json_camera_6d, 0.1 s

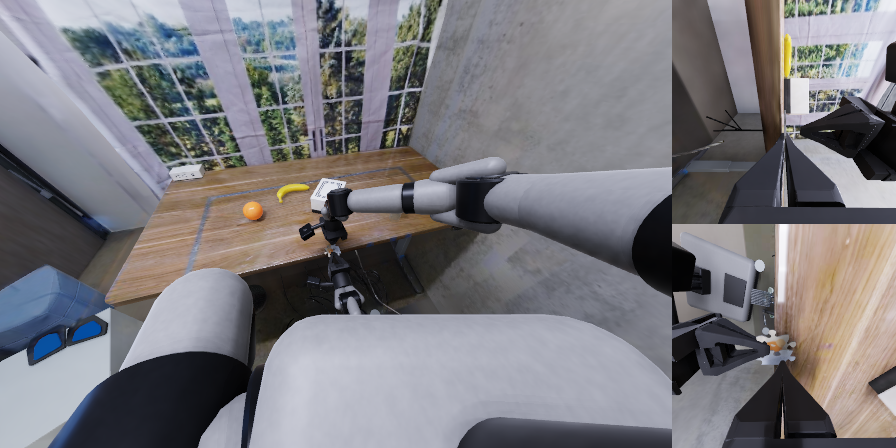R -11 66 677, -1 69 72, -34 -68 65, 0. L -9 112 680, -25 -70 67, 1 -69 -72, 1. Base. Camera 570, 1 -69 -72
{"right": {"position": [-0.011, 0.066, 0.677], "rotation": [-0.942, 0.238, -0.237, -0.335, -0.682, 0.650], "gripper": 0.000}, "left": {"position": [-0.009, 0.112, 0.680], "rotation": [-0.967, 0.173, -0.186, 0.014, -0.695, -0.719], "gripper": 0.001}, "base": [0.000, 0.000, 0.000]}

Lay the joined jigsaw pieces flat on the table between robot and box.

{"right": {"position": [-0.011, 0.071, 0.684], "rotation": [-0.942, 0.238, -0.236, -0.335, -0.680, 0.652], "gripper": 0.000}, "left": {"position": [-0.009, 0.111, 0.685], "rotation": [-0.968, 0.173, -0.184, 0.014, -0.689, -0.725], "gripper": 0.000}, "base": [0.000, 0.000, 0.000]}
